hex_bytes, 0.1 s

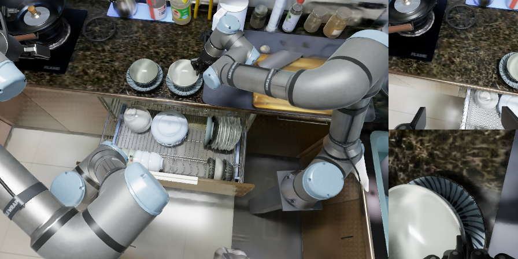R 27 970 671, -33 94 0, 94 33 5, 7. L -488 636 494, -4 88 47, 100 1 6, 88. Camera 1050, 1 93 37, 100 -1 0

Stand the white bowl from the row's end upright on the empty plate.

7F980980C800800800FFF800800800800800800000
